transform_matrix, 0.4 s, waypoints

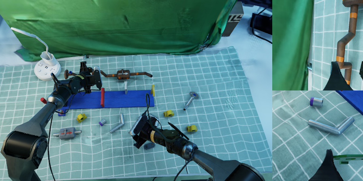R 257 -43 73, 40 58 -71, 82 -58 -1, 52. L 522 153 108, 67 -25 -70, -74 -8 -67, 35. Camera 48 -27 902, 43 -3 -90, -3 -100 2
right matrix: 0.411 0.818 0.403 0.257 0.576 -0.576 0.581 -0.043 0.707 -0.006 -0.707 0.073; gripper: 0.052
left matrix: -0.117 -0.736 0.667 0.522 -0.964 -0.077 -0.253 0.153 0.238 -0.673 -0.700 0.108; gripper: 0.035

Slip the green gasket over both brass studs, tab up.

right matrix: 0.538 0.717 0.443 0.281 0.290 -0.651 0.701 -0.059 0.791 -0.248 -0.559 0.148; gripper: 0.039
left matrix: 0.128 -0.751 0.648 0.507 -0.858 -0.412 -0.308 0.137 0.498 -0.517 -0.696 0.120
